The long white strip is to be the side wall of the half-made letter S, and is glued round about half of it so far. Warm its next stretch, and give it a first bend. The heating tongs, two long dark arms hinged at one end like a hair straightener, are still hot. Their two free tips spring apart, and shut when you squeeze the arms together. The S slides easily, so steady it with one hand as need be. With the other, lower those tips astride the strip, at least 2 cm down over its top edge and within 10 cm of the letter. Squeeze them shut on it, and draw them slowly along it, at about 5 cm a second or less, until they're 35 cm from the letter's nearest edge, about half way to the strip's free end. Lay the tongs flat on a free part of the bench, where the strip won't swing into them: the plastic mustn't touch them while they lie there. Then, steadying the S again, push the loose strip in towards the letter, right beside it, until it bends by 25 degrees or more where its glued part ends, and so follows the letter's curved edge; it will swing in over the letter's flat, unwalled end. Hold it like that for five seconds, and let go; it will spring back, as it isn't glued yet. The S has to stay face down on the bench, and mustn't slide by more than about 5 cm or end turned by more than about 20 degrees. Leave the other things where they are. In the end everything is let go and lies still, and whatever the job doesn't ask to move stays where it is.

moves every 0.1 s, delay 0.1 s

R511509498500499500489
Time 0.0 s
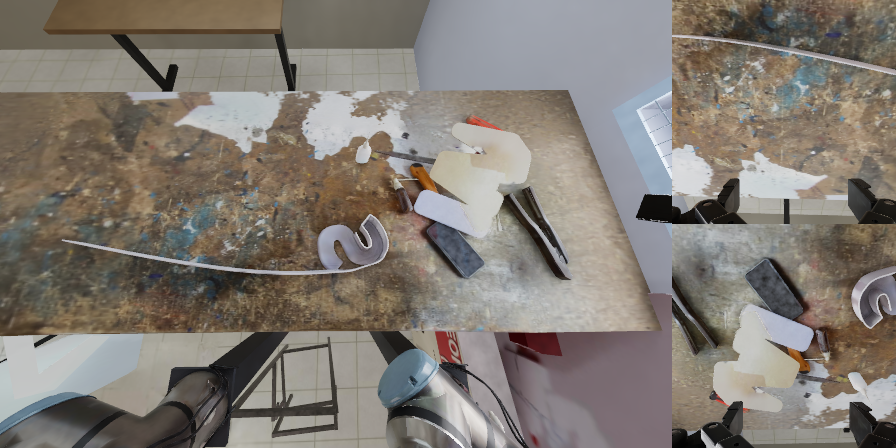C576 R581544262501589546400500502088 L398541262501587550400502498088

R522517496500498500489
R539531494501496500489
R553542491501495500490
R567553489501493500500
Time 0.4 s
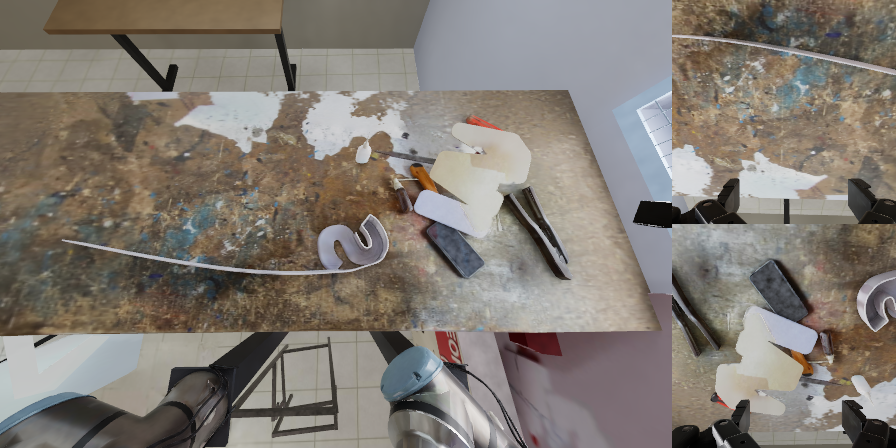C576 R584547262500589546400500501078 L398541262501587550400502498088

R577561487501492500500
R584567486501491500500
R588570485501491500500
R590571484502491500500
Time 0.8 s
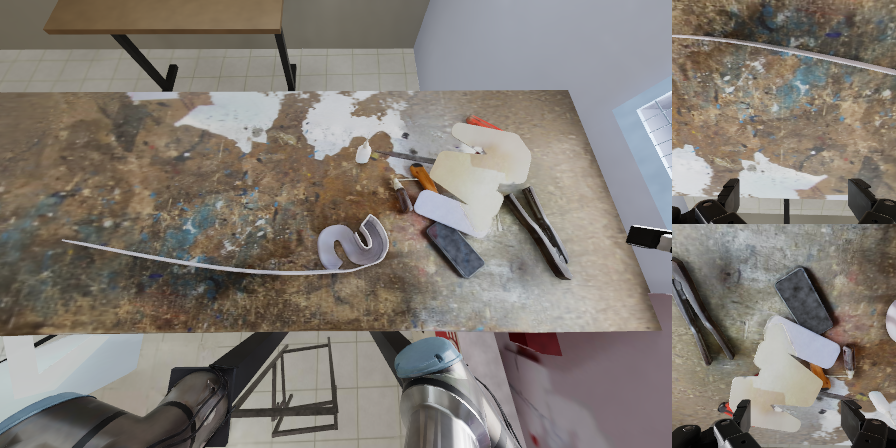C576 R603562259497588547400500494077 L398541262501587550400502498088

R590572484502491500500
R590572484502491500500
R590572483502491500500
R590572483501491500500
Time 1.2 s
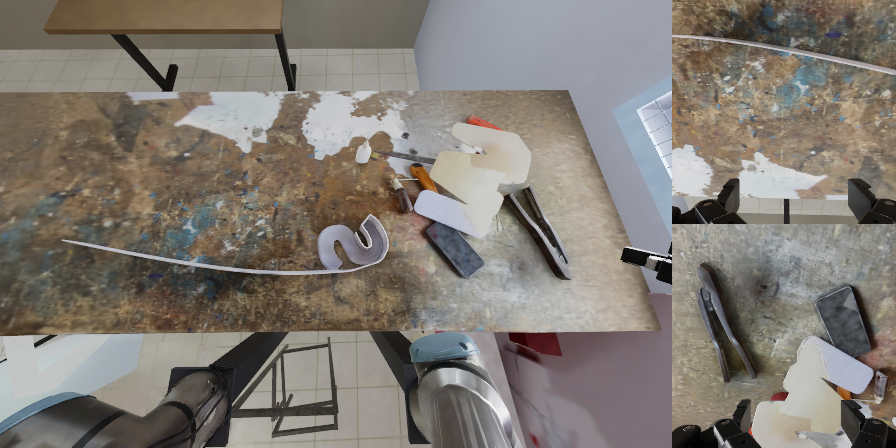C576 R625579256493588548401500486077 L398541262501587550400502498088

R590573483501491500500
R587576487501491500500
R584579491501491500500
R564582503501491500500
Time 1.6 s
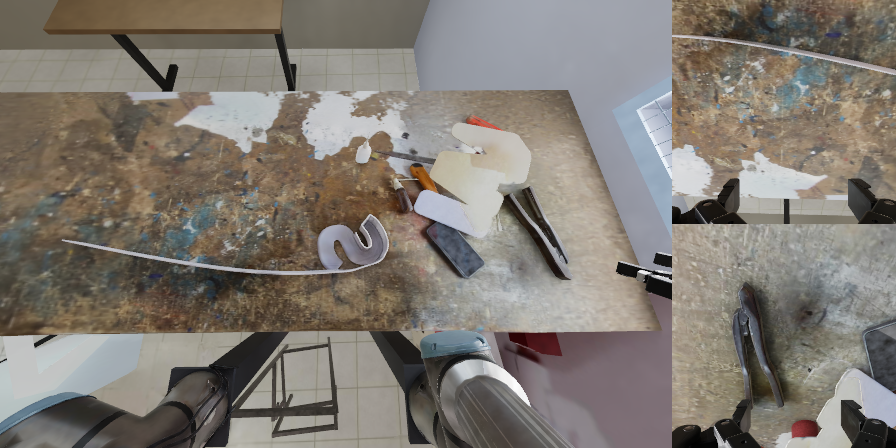C576 R646596252489587548402500479077 L398541262501587550400502498088

R544583514501492500500
R524572519501493500500
R510561522501494500500
R502542517501496500500
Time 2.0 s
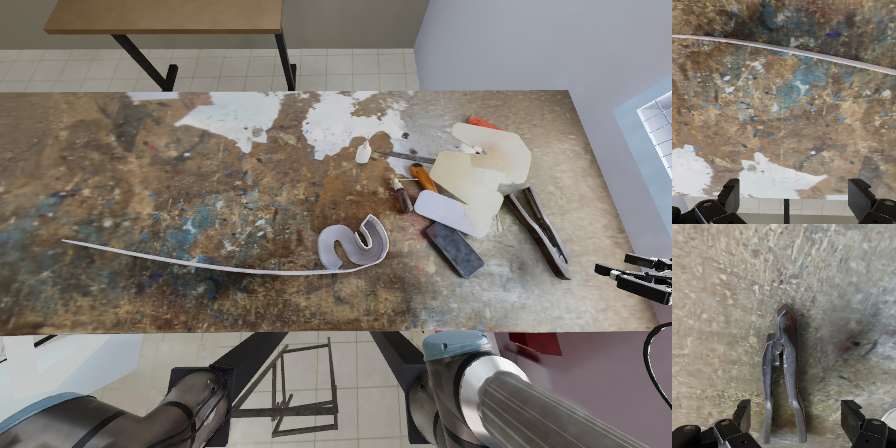C576 R659615254486587548404500473077 L398541262501587550400502498088

R499526512
R499514507
R499507503
R499504502
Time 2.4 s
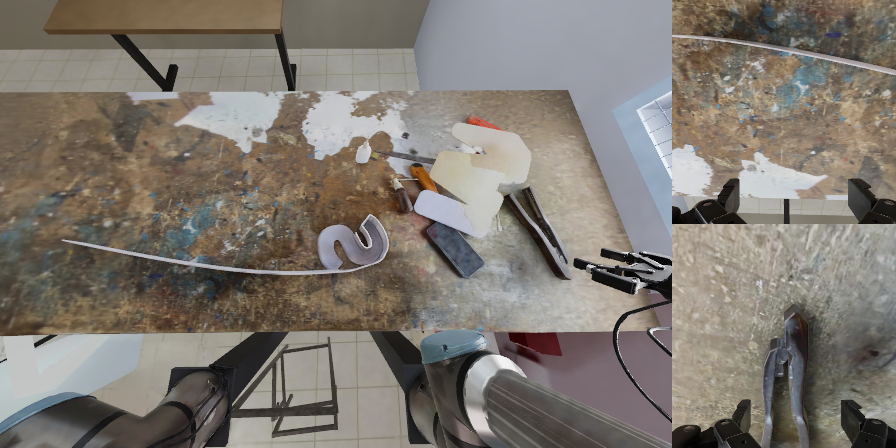C576 R659623257485587548405500470077 L398541262501587550400502498088

R500502501
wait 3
R501509508
R503518515
R502528522
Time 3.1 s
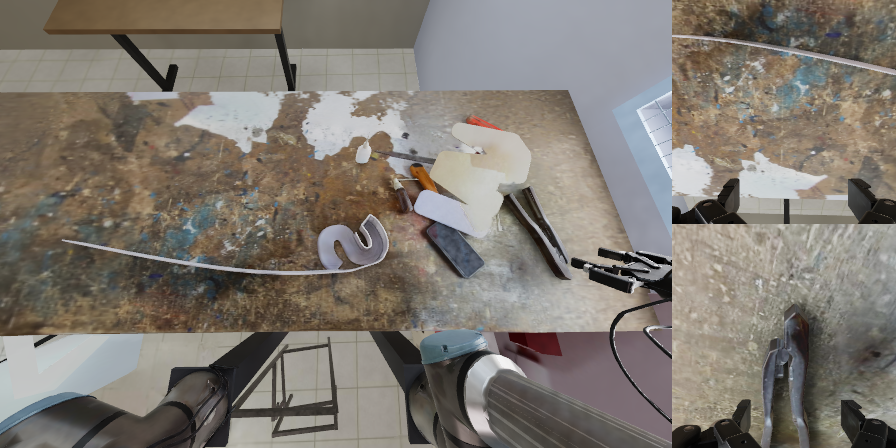C576 R659624258485587548405500470077 L398541262501587549400502498088

R501536526
R499539527
R497541526
R495537522
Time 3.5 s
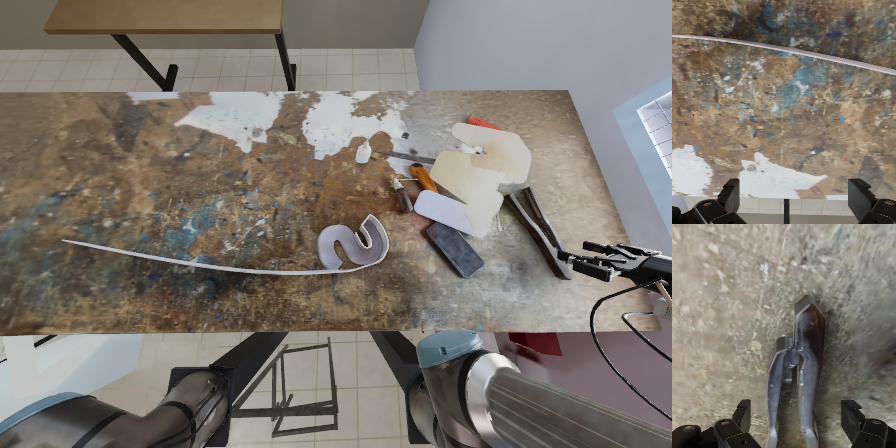C576 R659631263485587548405500470077 L398541262501587549400502498088

R495532518
R496522512500501500460
R497514508500501500460
R498508504500501500460
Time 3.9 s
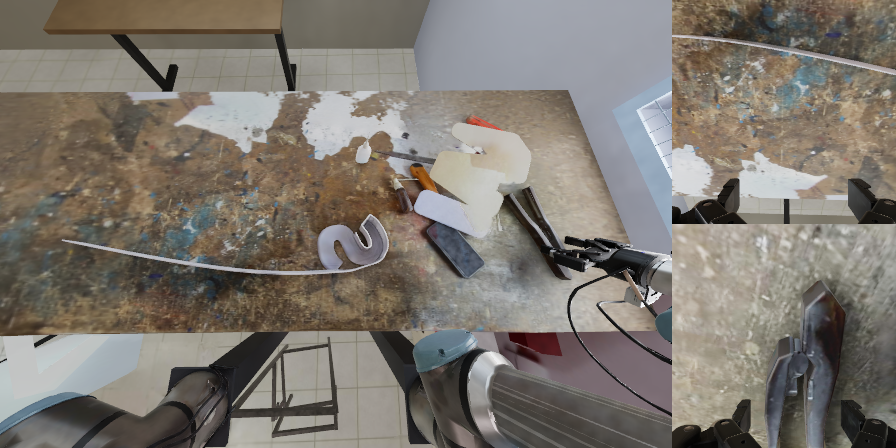C576 R659639268485587548405500470077 L398541262501587549400502498088

R498504502
R499502501500500500460
R499502500500500501460
R499502499499500501460
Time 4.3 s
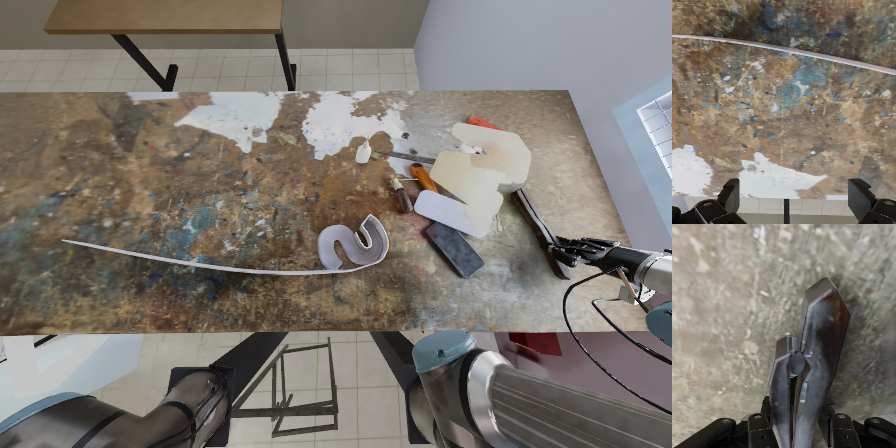C576 R658640269486586548404501471041 L398541262501587549400502498088

R499502499499500501460
R499502499499500501460
R499502499
R499502499
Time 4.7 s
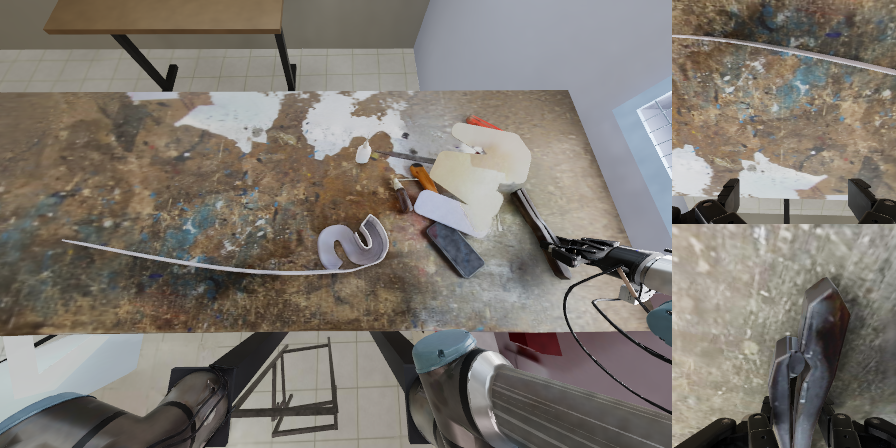C576 R658640269485586548404500471041 L398541262501587549400502498088

R499502499
R499502499
R499492499
R499482499
R499461495500501500490
R501442492500503499490
R494424488501505499490
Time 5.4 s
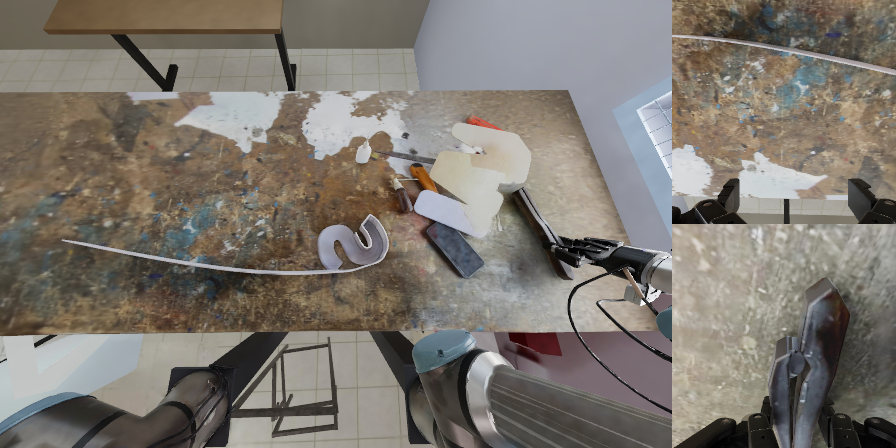C576 R658637268485587547404499471041 L398541262501587549400502498088

R487412485500506500490
R461416488500507500490
R436423492500508500490
R412441497500509500490
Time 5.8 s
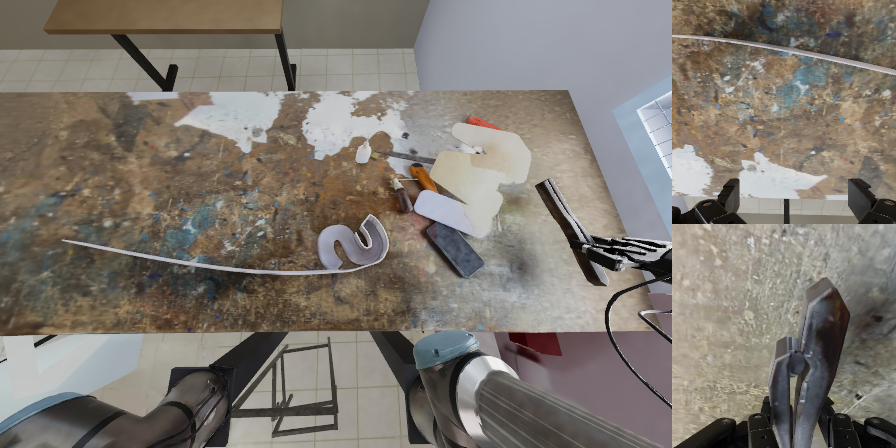C576 R654618266487587548403500475041 L398541262501587549400502498088

R394457502500509500490
R385470505500509500490
R380478508500509500490
R379483510500509499490
